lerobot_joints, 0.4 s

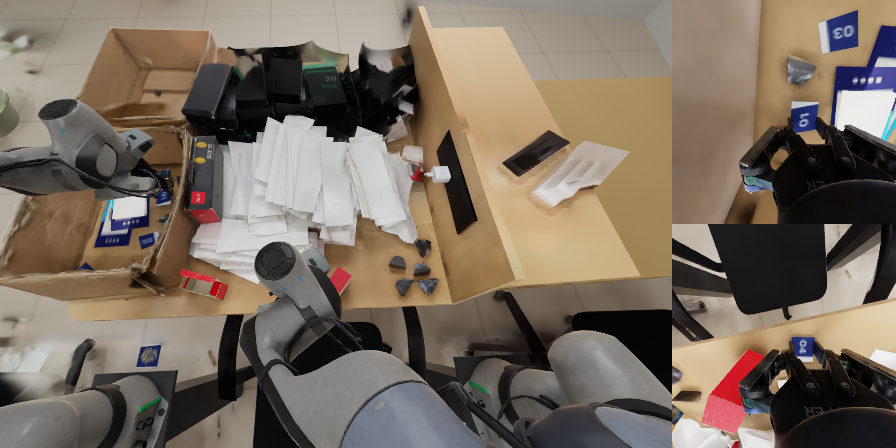R joints -70 -39 134 -121 43 140 47, 250 45 17, 0 -3 -100, 21 98 -3, 40. L joints 10 26 -7 -123 1 151 -6, 570 476 39, 2 -4 -100, -15 99 -4, 45. Camera 124 -26 793, 40 -4 -92, -4 -100 3
{"right_j1.pos": -69.9, "right_j2.pos": -39.3, "right_j3.pos": 134.5, "right_j4.pos": -121.3, "right_j5.pos": 43.0, "right_j6.pos": 140.5, "right_j7.pos": 47.2, "right_grip.pos": 45, "left_j1.pos": 10.4, "left_j2.pos": 25.6, "left_j3.pos": -6.9, "left_j4.pos": -123.5, "left_j5.pos": 1.1, "left_j6.pos": 150.6, "left_j7.pos": -5.5, "left_grip.pos": 52}

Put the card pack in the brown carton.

{"right_j1.pos": -72.4, "right_j2.pos": -40.4, "right_j3.pos": 136.7, "right_j4.pos": -118.4, "right_j5.pos": 44.7, "right_j6.pos": 141.2, "right_j7.pos": 44.2, "right_grip.pos": 0, "left_j1.pos": 8.1, "left_j2.pos": 29.9, "left_j3.pos": -4.3, "left_j4.pos": -120.4, "left_j5.pos": 4.3, "left_j6.pos": 150.5, "left_j7.pos": -8.6, "left_grip.pos": 7}
